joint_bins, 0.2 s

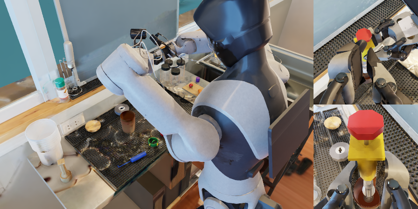R joints 25 -43 -29 -81 3 -35 -2, 568 -88 214, 39 89 -25, 92 -40 0, 22. L joints 123 69 -134 -105 -47 8 10, 530 -55 296, 67 -66 -35, -70 -71 0, 0. Camera -282 681 903, 54 -55 -64, -71 -70 0

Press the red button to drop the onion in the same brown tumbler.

123 127 127 129 123 129 122 0 136 140 125 145 125 126 126 0
